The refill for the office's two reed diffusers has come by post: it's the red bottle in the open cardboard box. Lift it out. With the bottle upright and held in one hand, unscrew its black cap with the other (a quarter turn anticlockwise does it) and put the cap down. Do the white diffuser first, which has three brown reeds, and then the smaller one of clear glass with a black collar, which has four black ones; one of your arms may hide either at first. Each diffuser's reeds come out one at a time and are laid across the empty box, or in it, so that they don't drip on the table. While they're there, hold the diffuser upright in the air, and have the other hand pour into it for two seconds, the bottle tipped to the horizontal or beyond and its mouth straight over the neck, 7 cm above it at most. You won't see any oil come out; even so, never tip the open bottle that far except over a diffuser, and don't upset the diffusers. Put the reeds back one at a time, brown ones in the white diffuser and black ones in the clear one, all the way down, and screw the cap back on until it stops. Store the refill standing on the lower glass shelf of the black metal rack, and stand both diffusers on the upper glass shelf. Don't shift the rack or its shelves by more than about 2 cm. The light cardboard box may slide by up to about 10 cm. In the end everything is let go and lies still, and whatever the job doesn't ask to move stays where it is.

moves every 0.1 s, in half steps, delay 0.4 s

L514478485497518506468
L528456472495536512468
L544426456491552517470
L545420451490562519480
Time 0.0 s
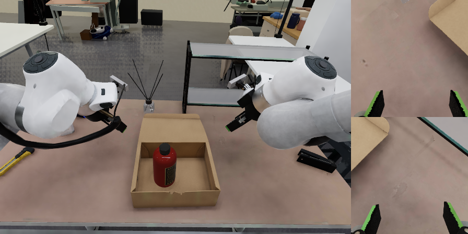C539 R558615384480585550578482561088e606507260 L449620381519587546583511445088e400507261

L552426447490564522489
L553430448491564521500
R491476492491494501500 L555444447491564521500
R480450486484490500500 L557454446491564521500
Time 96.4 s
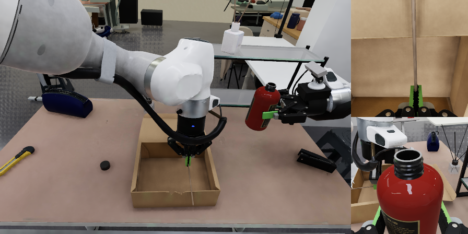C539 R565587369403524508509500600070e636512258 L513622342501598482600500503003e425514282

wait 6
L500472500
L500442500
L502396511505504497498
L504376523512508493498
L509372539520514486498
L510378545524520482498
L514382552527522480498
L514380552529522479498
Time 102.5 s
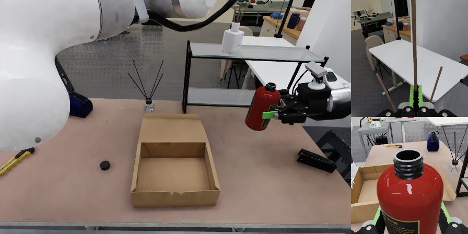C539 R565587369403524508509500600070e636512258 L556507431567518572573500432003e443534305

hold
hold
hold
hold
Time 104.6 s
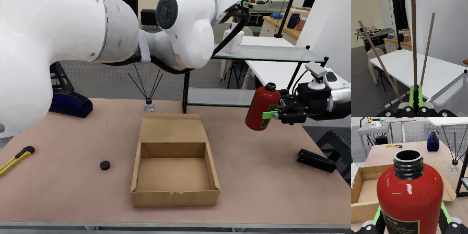C539 R565587369403524508509500600070e636512258 L555527428568505573573507432003e440532306

hold
hold
hold
hold
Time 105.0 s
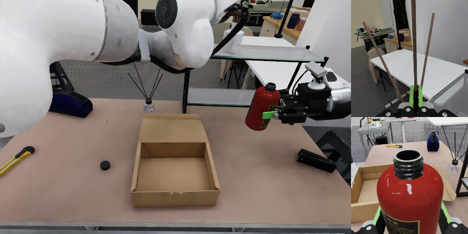C539 R565587369403524508509500600070e636512258 L555527429568505573573507432003e440532306

hold
L500500500500500500514
L500500500500500500512
L500500500500500500510
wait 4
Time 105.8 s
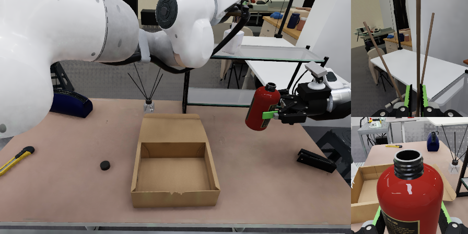C539 R565587369403524508509500600070e636512258 L555527429568505573573507432014e440532306

hold
hold
hold
hold
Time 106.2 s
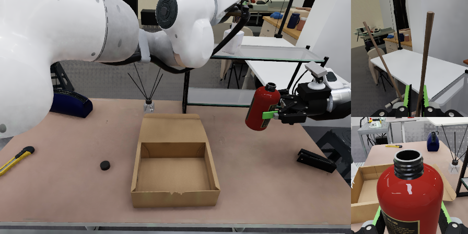C539 R565587369403524508509500600070e636512258 L555527429568505573573507432015e439531306

L481496479
L463490459
L426490427495500503500
L405494412490498506500
L385518421471494514510
L389536439460492519510
L429530469470492515507
L447526480473492513500
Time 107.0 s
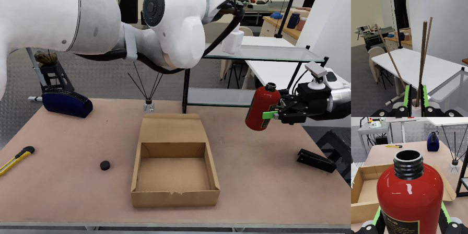C539 R565587369403524508509500600070e636512258 L546525420567507573573506432015e431523298

L462538490476488514500
L415546485461482520500
L402554474462470518500
L438552473475478512500
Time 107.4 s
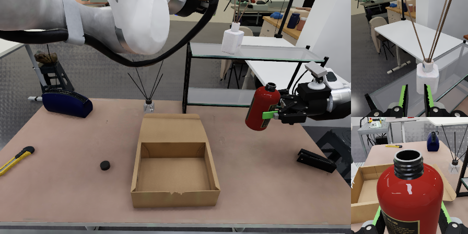C539 R565587369403524508509500600070e636512258 L527530410563530572576498435025e416511280

L441556478484470512500
L442574480485462511500
L445552481496464509500
L463548475505460504500
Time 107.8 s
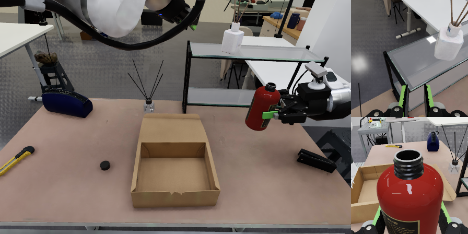C539 R565587369403524508509500600070e636512258 L511539407547554570585493448025e408509275

L469548486502470503500
L466554485508462507500
L479532487508472502500
L467556480513458506500
